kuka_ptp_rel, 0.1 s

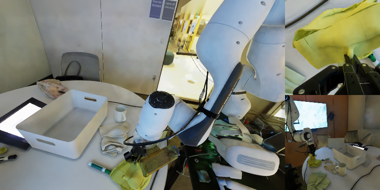R joints 34 27 -2 -133 -14 164 96, 449 278 135, 10 -4 -99, 77 63 6, 9. Camera 450 553 637, 6 -85 -53, -98 -15 14

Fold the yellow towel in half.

PTP_REL {A1 -0.28, A2 1.54, A3 -0.16, A4 1.30, A5 0.05, A6 0.31, A7 -0.22}
GRIP(0.0)
